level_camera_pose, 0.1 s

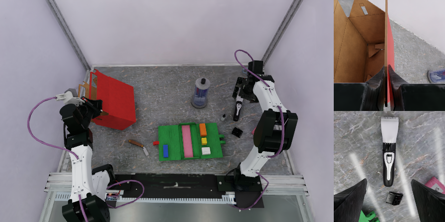R 367 843 549, 16 89 42, 94 -1 -34, 74. L -335 721 469, 1 23 97, 84 -54 11, 2. Camera 970, -3 87 50, 100 4 0
R592711387516589542594499466074 L416680367501523597584446511002

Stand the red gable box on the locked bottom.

R592711387516589542594499466075 L422681368492527596590460518000
